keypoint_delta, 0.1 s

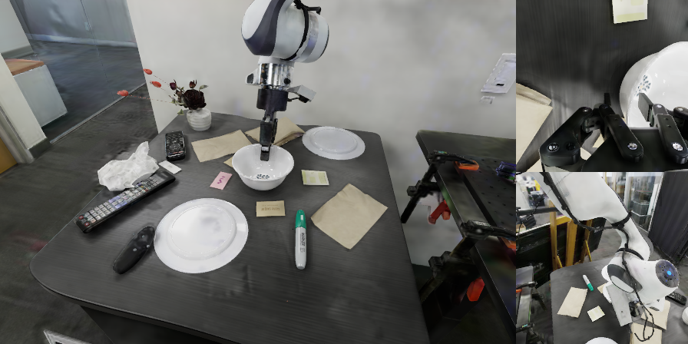R 29 401 566, -7 91 -41, -17 -42 -89, 42. Camera 441, 1 63 78, 100 -2 0

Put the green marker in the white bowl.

R501496502501502504500499496
